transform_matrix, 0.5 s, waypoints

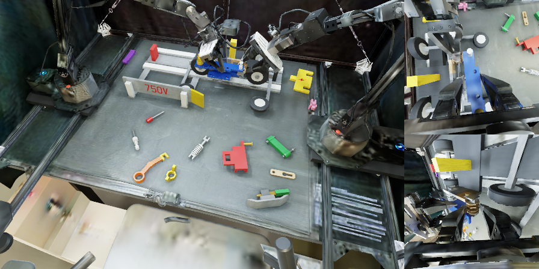R 188 -119 114, 3 70 -71, -2 -71 -70, 32. L 154 -50 131, -1 -55 -83, -100 3 -1, 37. Camera -563 -161 708, 57 15 -81, 25 -97 -1
right matrix: 0.999 -0.015 0.029 0.188 -0.031 -0.713 0.700 -0.119 0.010 -0.701 -0.713 0.114; gripper: 0.032
left matrix: -0.027 -1.000 -0.010 0.154 -0.834 0.028 -0.551 -0.050 0.551 -0.006 -0.834 0.131; gripper: 0.037

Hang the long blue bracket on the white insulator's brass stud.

right matrix: 0.999 -0.018 0.030 0.191 -0.034 -0.708 0.705 -0.110 0.009 -0.706 -0.708 0.115; gripper: 0.019
left matrix: -0.030 -1.000 -0.009 0.156 -0.837 0.030 -0.547 -0.047 0.547 -0.009 -0.837 0.132; gripper: 0.025
